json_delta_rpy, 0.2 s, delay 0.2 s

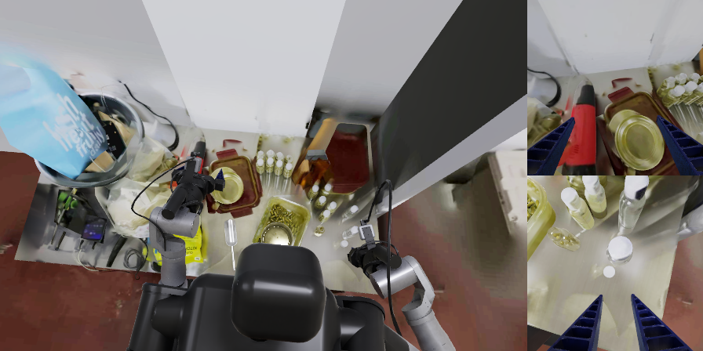R 231 -314 120, 41 13 -90, 30 -95 0, 37. L 439 222 212, 81 -11 -57, -14 -99 0, 103. Camera 72 4 1293, 31 2 -95, 9 -100 1

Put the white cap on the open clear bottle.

{"right": {"position": {"x": -0.9, "y": 0.6, "z": -0.3}}}
